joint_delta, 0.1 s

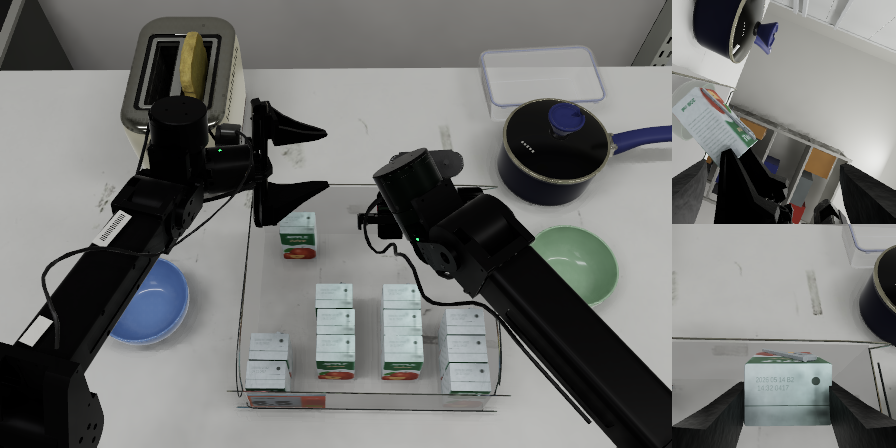R joints 38 106 106 -56 28 27, 411 -105 197, 71 -7 -70, -2 -100 8, 50. L joints -15 107 91 -2 58 -93, 449 35 239, 24 -95 -19, 40 -8 91, 74. Camera -24 6 898, 50 1 -87, 0 -100 -1

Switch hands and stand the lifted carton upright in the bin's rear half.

R472564617378455504489 L474514547409404532501
